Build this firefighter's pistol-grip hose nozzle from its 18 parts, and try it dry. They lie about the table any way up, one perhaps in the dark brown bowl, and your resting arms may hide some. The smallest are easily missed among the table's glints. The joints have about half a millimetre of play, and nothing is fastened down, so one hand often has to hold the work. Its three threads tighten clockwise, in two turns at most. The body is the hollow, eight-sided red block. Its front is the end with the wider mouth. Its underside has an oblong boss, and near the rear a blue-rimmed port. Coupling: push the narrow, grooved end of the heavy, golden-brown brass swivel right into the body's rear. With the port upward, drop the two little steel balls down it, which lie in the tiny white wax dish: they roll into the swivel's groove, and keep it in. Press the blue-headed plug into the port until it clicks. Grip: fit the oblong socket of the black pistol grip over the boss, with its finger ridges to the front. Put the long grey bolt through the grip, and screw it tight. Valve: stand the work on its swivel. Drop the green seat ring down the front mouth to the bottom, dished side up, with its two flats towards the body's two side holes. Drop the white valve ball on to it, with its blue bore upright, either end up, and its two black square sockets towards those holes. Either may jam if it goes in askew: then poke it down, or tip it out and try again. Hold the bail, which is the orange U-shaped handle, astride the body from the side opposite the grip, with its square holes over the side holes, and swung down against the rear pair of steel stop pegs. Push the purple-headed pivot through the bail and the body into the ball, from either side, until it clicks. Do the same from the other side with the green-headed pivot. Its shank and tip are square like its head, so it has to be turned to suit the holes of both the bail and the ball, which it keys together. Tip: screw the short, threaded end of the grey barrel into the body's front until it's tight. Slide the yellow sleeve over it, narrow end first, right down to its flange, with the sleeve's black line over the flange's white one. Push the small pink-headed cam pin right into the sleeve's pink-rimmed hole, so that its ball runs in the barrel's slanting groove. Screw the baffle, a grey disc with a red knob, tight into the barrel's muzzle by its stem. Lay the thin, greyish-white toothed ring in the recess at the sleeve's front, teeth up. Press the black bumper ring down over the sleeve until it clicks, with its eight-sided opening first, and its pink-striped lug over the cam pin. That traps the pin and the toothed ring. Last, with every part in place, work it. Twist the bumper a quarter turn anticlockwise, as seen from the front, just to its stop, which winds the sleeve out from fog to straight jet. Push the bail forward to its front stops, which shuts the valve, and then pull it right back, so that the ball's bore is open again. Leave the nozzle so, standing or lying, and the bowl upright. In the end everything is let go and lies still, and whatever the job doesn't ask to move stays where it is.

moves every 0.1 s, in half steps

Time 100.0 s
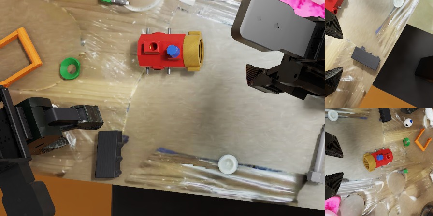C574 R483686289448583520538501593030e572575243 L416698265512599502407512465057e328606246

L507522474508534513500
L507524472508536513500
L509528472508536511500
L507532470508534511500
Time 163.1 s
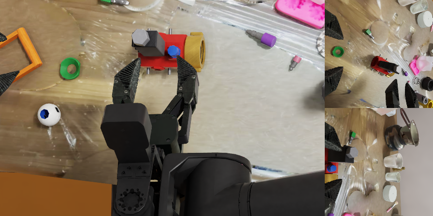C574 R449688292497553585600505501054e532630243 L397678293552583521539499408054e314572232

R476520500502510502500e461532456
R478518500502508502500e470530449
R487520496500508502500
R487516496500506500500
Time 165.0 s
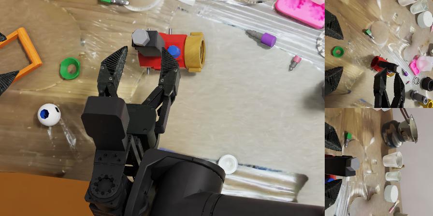C574 R442695298503549587599507492054e521639228 L397678293552583521539499408054e314572232

R506514509
R503508504
R499504508
R498508511e493504483
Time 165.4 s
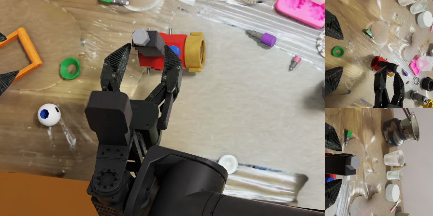C574 R443697300504550587599507492054e520639225 L397678293552583521539499408054e314572232

R501508514e492504479
R502510510
R501506504500500498460
R498502502500498498460
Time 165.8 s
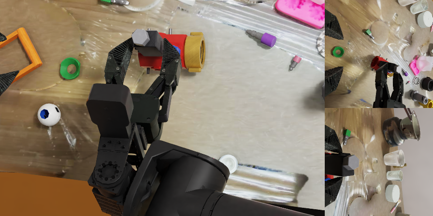C574 R443698301504550587599507491047e519640223 L397678293552583521539499408054e314572232

R500500500500498500460
R500500500500500500461
R500500500500500500461
R500500500500500500461
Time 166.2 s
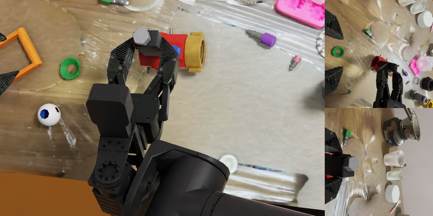C574 R443698301504550587599506492040e519639223 L397678293552583521539499408054e314572232

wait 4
R502474500
R504448499
R515424503503500518490
R525416503506500531490e566480472
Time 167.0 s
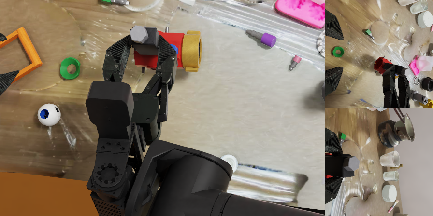C574 R444689301500550586599514492040e525638223 L397678293552583521539499408054e314572232

R536440499507502535490e563478458
R533462494505502538490
R527480493503502536490
R526482497505502536490
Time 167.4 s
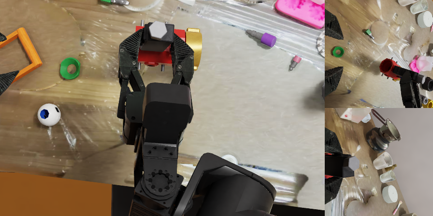C574 R450682300488546588591539492040e535634216 L397678293552583521539499408054e314572232

R522484498505502536490
R522490496505502536490
R520492496505502536490
R520494498505502536490
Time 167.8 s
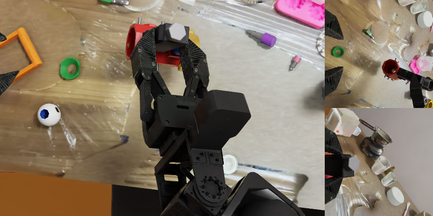C574 R453680299478540589578563492040e540631211 L397678293552583521539499408054e314572232

R518494499505500536490
R518494499505500536490
R518496497505502536490
R515496495505502536490
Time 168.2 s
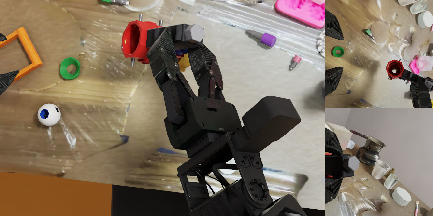C574 R457680299469531590558581493040e543629208 L397678293552583521539499408054e314572232

R513498495505500536490
R513500495507500535490
R516502497507502537490
R518504499505502538490
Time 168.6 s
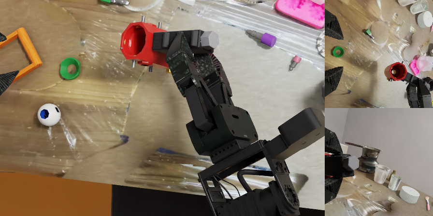C574 R460682297464521591538592494039e544628206 L397678293552583521539499408054e314572232

R518506501505502536490
R518510501507502535490
R518524501507502535490
R516534501507502535490
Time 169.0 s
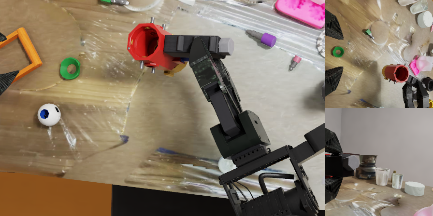C574 R464688296460507592509600496039e543628205 L397678293552583521539499408054e314572232

R511522502504502522490
R503518506504500509490
R497518505504500509490e484512513
R499522504504500509490
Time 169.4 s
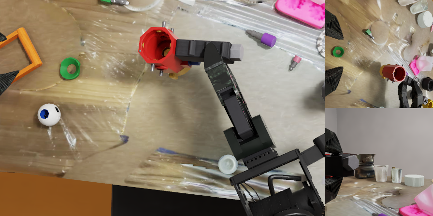C574 R466694296461503592501600497039e540630205 L397678293552583521539499408054e314572232

R493514505505498507490
R493510505503500506490
R495506505503500506490
R495502505503500508490
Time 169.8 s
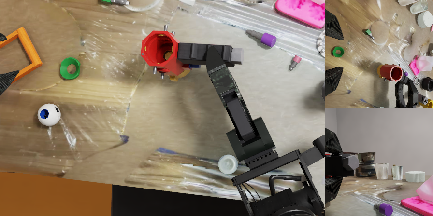C574 R466698295461502592498600497039e537632207 L397678293552583521539499408054e314572232

R498502509505500505490
R498502509505500505490
R495502507503500506490
R495496507
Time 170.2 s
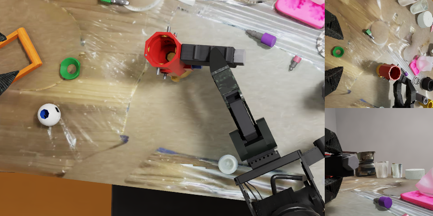C574 R466701295461501592496600497039e535633207 L397678293552583521539499408054e314572232

R495490507
R495486507
R495488507
R495490505
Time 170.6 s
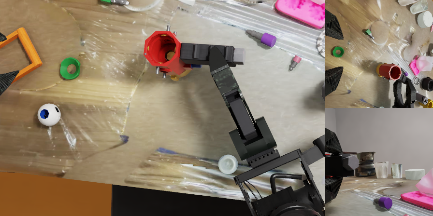C574 R466701296461500592495600498039e535633208 L397678293552583521539499408054e314572232

R495490505
R497492505
R496492503
R495496505505498503490
R495500505507498505490
R495504507507498505490
R493504505505498507490
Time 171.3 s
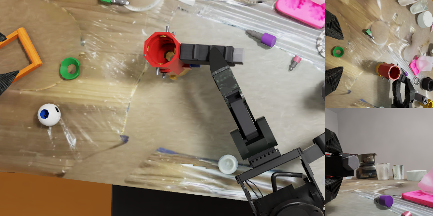C574 R465702296459497591493600501039e533634209 L397678293552583521539499408054e314572232

R493502505505500505490
R495502505
R495500505
R497500505
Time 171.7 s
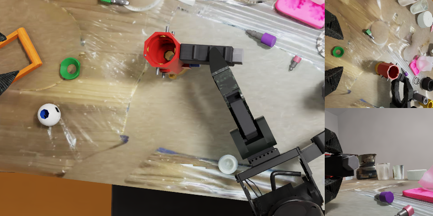C574 R465703296460495591492600502039e530636210 L397678293552583521539499408054e314572232

R496498503
R498498502
R498496502
R498496502
R498496502
R498496502
R498496502
R498496502
R498496502
R498498502500500500516
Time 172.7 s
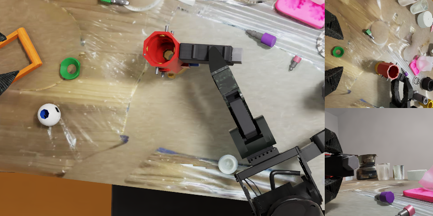C574 R465703297460494591491600502039e530636210 L397678293552583521539499408054e314572232

R498498500500500500516
R500500500500500500514
R502506498498500498507
R502506498
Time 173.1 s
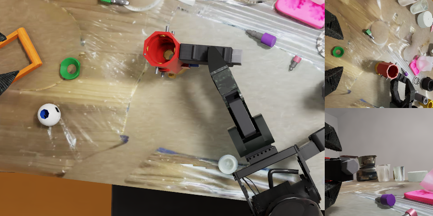C574 R464702297460494591490599503054e530636210 L397678293552583521539499408054e314572232

R504506497
R503508495
R503508495
R503508495
R503508495
R503510495
R503510495
R503508495
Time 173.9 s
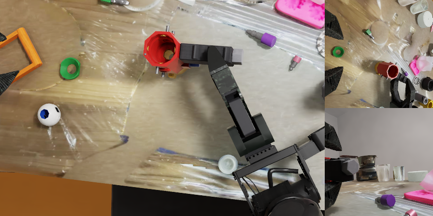C574 R464702297460494591491600502055e530636210 L397678293552583521539499408054e314572232

R503506495
R503506495
R503506495
R503508495
R503508495
R501506496
R502504498
R502504498
R502504498
R501506496
R501506496
R502504498
R500504498
R500504498
R500504498
hold
R500504498
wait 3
R509502474 L505522503494490511500
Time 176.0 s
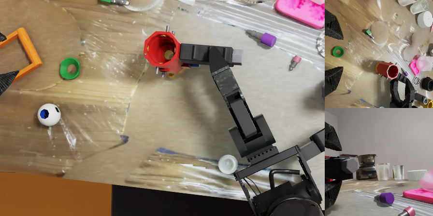C574 R465703296460494591491600502055e531635210 L396680293550584521541499409054e315575233

R521502451 L511546506488482523500
R528500442503494493500 L527546505486484525500
R529494448504490487500 L522544508487486527500
R526486467506486479500 L516544511485486527500
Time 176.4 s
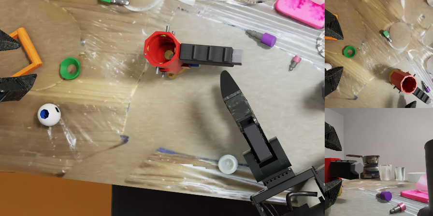C574 R469702287455495589497600504055e536632206 L397691293529594516552498415054e321595242

R521480480507480472500 L516544511483486528500
R517478491509478470500 L515548514483486528500
R516480497511478470500 L514554512483488528500
R512482500509482474500 L514564508484490523500e578550559
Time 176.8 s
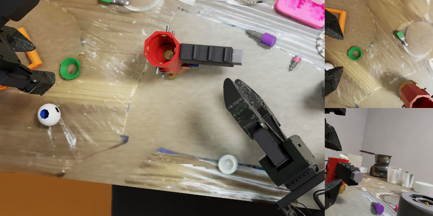C574 R472699285442501582517598511055e546626208 L398701294508600505560500420054e338614254

R511484502508484476500 L513572506487490519500e563526553
R509486502509486480500 L501570504489492518500
R509486504510484478500 L504540499494496509500
R509486502509480474500 L502512500
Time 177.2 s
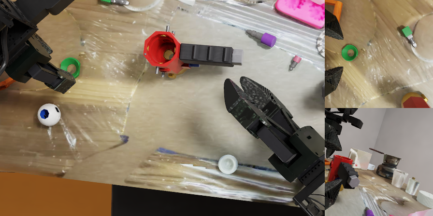C574 R473697284434507574531593519055e553621210 L399712294499600499564501423054e347618261

R511484504511478470500 Le493478518
R513484506511478470500 Le490472522
R511484506511478472500 L492500503
R509484506511478472500 L496500503
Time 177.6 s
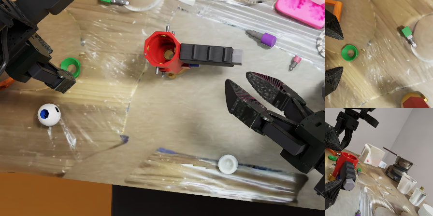C574 R474695284425518564546583531055e560614215 L399712294499600500564501423054e345614263

R509484506511480472500
R509484506511480472500 Le493476520
R509484506511478470500 Le492470524
R510484508511478470500 L492500503
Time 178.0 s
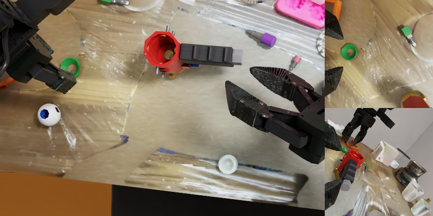C574 R475693284421530554557570544055e566606219 L399712294499600499564500423054e345611266

R510482510511478472500 L496500503
R510482508511478473500
R510482510511478472500 Le497482515
R510482510513478471500 Le497478517
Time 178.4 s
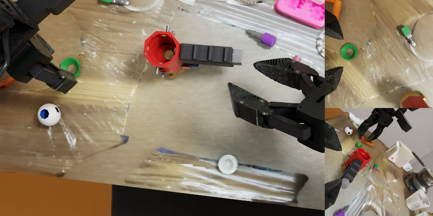C574 R477692284421544543561554558055e570597222 L400712294499600500564500423054e344609267

R509478515513478473500 L494498503
R509482515511480473500
R509480517513478471500
R507478515513478471500
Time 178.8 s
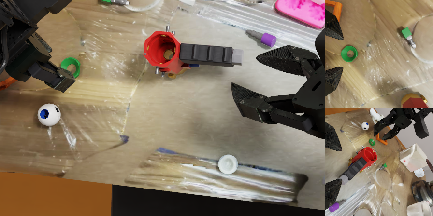C574 R478690285425557534560537571055e573590224 L399712295498600500564501423054e344608268

R507476517513478473500 Le500486510
R507478515513478473500 Le498484513
R507478517513478473500
R505476517513476473500
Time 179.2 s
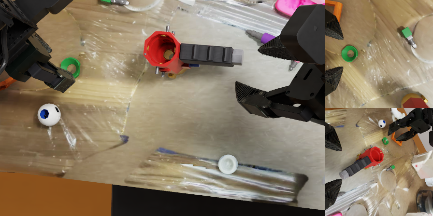C574 R480688286433569527554519582055e574586226 L399712295498600500564501423054e344606269

R508478519512478475500
R508478519512480477500
R505482513509484484500
R502488512508486486500 Le500488510
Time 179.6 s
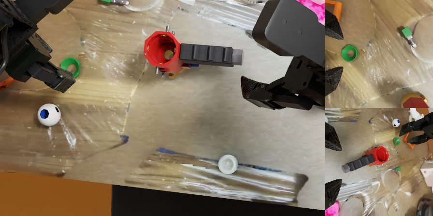C574 R483686288441578523545507589055e574585228 L399712294499600499564501423054e344606270

R506496511507486484500 Le500486510
R505496513507484484500
R500494512504488491500
R496494509
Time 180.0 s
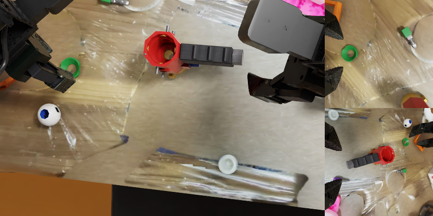C574 R484686289447582521537500593055e573585230 L399712295498600500564501423054e344604271

R496496503
R498496500
hold
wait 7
L500516498501502496500
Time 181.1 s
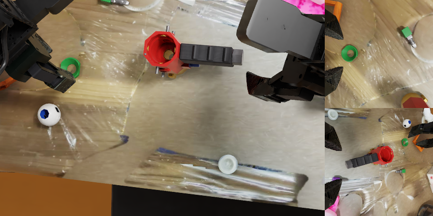C574 R484686290446582521537500593055e573585231 L399712295498600500564501423054e344604271

L500530498503502493500
L496528491
L498524490502500498500
L499522496
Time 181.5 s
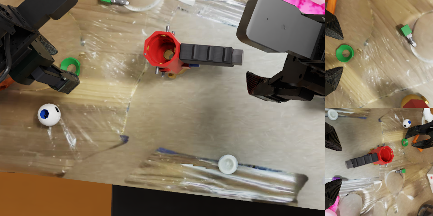C574 R484686290446582521537500593055e573585231 L399717295502600502563500422054e342605269

L497520494
L499512496
L502512498
L502514498
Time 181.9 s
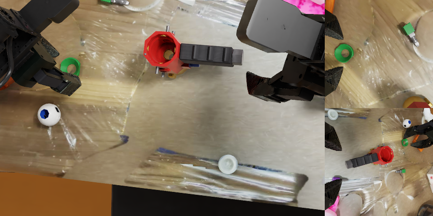C574 R484686290446582521537500593055e573585231 L399719294502600502563500422054e343606268

L502518498
L502516498
L502510498500502500460
L500506498500502500460
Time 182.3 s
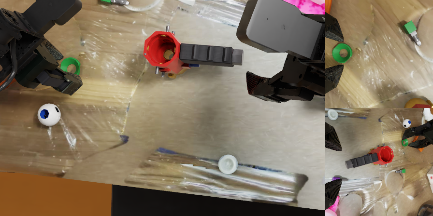C574 R484686290446582521537500593055e573585231 L399721294502600502563500422043e343607268

L502502498500500500460
L502502498500500500462
L502502498500500500462
L502502500500500500462
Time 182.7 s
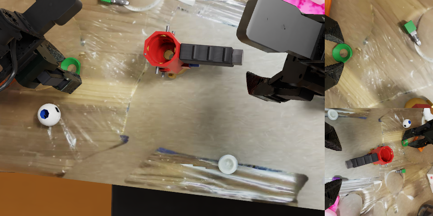C574 R484686290446582521537500593055e574584230 L399721294502600502563500422039e343607268

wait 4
R526474499500506500500 L502476500
R553448500500510500500 L504450499498502500490
R570468505504510497500 L516432507500510500490
R569498501502510498500 L529430513502518502490
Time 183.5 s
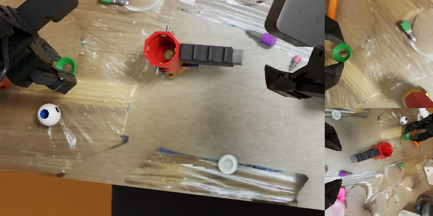C574 R491678290447581525541499591055e576577226 L400714293502600500561499421039e342604269

R566518492498510498500 L536434510502520500490
R541516492497506496500 L545442510504526499490
R517510493 L547446510504534499490
R501504496 L550454507502540500490e538464550
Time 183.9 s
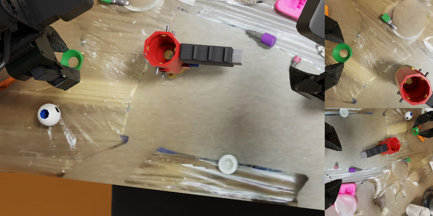C574 R499680290449582526545500589055e576573223 L409701294502600500542499409039e347600276

R502504498 L542462506500540502490e538456552
R502504498 L534470510502540502490
R502504498 L534472508502538502490
R502504498 L533476502500538502490
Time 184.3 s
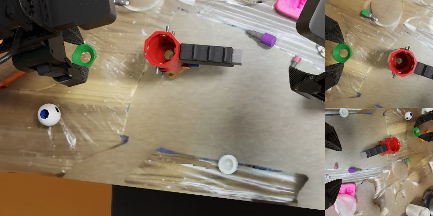C574 R499680290449582526545499589055e576573223 L417696295502600500516499401039e354593284

R502504498 L533478504502538502490e540442541
R502504498 L529480505502538502490e540434539
L524480510503540504490
L526482507502540502490
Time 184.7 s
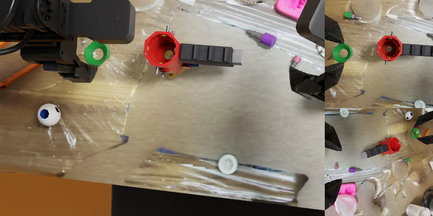C574 R499680289449582526545499589055e576573223 L423692295502600499489500401039e362583291

L529486503502540502490
L527488503502538502490
L531488502500538502490
L529488505500538502490
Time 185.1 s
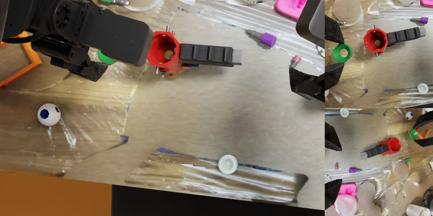C574 R499681289449582526545499589055e576573223 L430690295501600499463499407039e369575295

L529490505502538502490
L529494505502538502490
L533496502500538502490
L536498506500536502490
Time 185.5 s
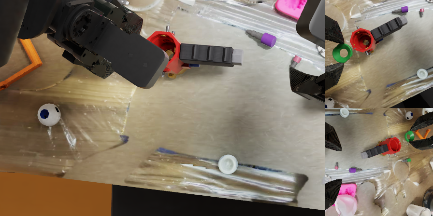C574 R499681289449582526545499589055e576573223 L436689295501600499442499419039e376569297

L538502509502536502490
L524502508502522502490
L517510505502514502490e513516502
L517516505500512502490e506528501
